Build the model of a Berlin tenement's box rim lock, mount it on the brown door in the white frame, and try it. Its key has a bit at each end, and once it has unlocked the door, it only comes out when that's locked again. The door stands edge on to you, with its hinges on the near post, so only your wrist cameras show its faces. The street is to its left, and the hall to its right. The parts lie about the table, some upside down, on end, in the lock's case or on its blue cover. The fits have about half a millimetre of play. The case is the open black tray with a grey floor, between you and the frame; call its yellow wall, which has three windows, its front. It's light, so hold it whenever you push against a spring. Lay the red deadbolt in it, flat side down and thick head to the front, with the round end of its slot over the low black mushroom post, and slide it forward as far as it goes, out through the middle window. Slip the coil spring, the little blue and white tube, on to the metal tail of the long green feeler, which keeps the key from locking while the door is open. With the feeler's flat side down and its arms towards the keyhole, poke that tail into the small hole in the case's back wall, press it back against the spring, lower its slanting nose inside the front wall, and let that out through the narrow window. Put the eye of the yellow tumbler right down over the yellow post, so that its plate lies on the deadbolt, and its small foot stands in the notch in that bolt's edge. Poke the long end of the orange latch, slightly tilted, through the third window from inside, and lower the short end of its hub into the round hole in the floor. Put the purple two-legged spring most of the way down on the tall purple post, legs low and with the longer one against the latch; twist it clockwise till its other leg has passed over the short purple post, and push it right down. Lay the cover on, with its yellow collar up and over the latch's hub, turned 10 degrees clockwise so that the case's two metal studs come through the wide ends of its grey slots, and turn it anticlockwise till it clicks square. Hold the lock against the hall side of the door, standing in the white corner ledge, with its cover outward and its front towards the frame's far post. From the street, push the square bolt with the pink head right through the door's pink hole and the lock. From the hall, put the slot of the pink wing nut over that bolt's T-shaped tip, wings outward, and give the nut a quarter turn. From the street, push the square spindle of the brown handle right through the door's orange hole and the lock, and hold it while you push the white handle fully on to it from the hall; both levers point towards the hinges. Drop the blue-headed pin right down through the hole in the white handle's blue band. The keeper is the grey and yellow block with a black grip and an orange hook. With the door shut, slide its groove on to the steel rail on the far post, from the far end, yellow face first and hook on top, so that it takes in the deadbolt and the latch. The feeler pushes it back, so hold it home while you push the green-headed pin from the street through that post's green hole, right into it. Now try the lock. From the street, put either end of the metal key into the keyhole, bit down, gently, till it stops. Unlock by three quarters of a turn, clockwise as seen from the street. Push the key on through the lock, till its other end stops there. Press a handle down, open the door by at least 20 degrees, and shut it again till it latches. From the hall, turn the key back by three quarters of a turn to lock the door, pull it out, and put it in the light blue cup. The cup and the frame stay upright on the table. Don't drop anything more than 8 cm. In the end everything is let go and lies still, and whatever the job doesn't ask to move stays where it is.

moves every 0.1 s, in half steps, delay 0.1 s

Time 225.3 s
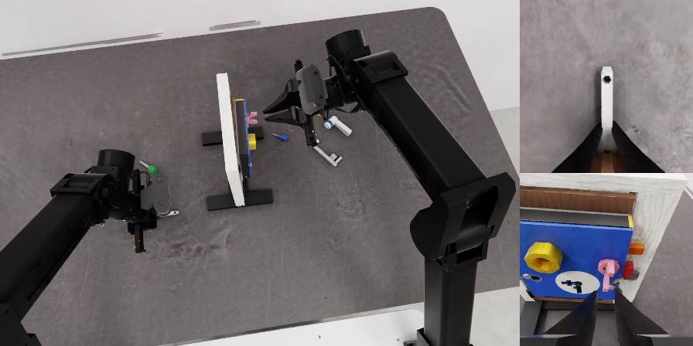C569 R502646332412547494489492599013 L441686292518598509514507401008

L500454500
L498458499498500499493
L497474495494500499493
L498508492494500499493
